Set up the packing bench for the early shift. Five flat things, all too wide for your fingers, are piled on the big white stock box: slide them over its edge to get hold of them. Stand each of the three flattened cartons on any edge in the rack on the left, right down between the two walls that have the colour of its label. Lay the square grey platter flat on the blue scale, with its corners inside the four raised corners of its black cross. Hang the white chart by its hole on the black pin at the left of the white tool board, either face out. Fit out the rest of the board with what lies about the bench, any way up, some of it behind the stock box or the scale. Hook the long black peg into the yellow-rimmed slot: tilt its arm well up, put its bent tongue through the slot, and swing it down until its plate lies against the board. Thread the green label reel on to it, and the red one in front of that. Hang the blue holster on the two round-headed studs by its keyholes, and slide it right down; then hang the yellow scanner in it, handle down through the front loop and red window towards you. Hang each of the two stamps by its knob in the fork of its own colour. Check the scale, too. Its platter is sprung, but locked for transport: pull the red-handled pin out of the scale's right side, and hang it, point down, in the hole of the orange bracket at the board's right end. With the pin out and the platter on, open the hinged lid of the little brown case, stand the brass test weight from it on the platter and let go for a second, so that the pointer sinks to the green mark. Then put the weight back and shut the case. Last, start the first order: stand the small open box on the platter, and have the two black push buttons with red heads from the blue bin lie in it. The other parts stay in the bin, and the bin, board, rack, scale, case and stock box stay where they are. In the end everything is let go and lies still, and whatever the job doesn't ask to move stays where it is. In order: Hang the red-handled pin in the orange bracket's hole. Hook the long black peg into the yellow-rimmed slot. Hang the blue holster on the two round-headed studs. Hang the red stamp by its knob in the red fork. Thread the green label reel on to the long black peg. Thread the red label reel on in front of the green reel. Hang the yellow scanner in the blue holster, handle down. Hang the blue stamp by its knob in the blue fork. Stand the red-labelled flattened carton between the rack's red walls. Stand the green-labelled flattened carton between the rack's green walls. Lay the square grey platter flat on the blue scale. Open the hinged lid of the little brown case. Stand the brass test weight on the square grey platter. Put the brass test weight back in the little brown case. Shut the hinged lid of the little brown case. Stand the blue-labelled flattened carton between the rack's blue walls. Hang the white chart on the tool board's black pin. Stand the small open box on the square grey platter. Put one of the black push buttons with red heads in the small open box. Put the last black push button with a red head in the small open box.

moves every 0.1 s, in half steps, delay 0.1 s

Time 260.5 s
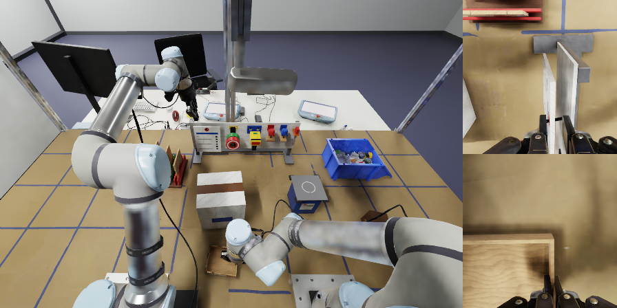C547 R507729307500600499599500487004 L458654451517599501500499600017

R548372506493498483496
R586372512489496470496
R629382525482502460496
R660392538479508453496
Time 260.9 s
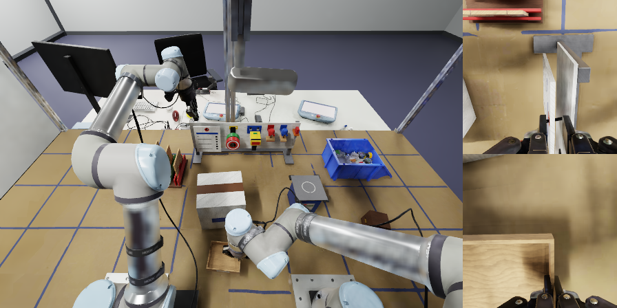C547 R511715308506600497599493488004 L458654451517599501500499600017

R675400557480520456496
R681404572482532460496
R679404588491546469496
R674404599499558475496
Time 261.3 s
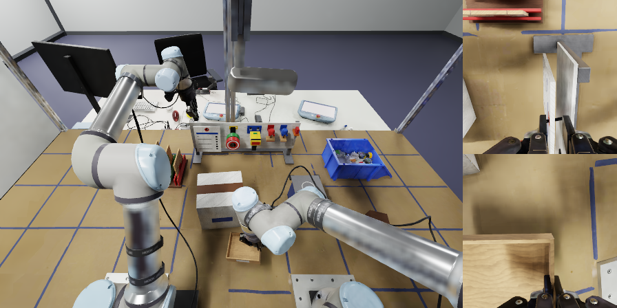C547 R531703314524596488595474483004 L458654451517599501500499600017

R669404610510570485496
R664404619520582492496
R660410628531594500496
R657414633538606506496
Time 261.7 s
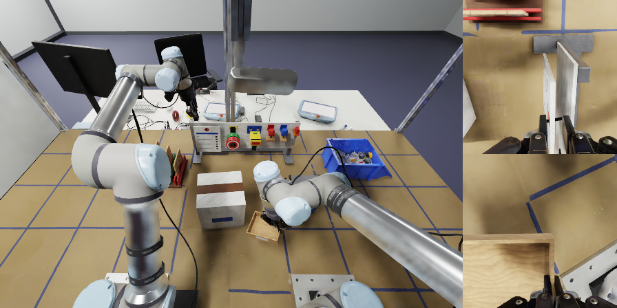C547 R552692327527595483584468457004 L458654451517599501500499600017

R659430638543618513496
R661442642546628519496
R654466634543626522496
R647486626537622523496
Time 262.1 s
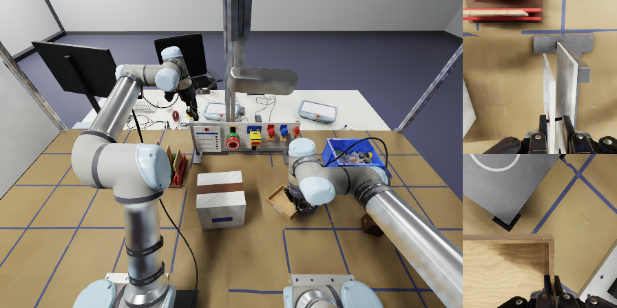C547 R571684344516598488555482419004 L458654451517599501500499600017

R626510606529604522496
R606528587521586520496
R573540559513560513496
R545548534509538509496
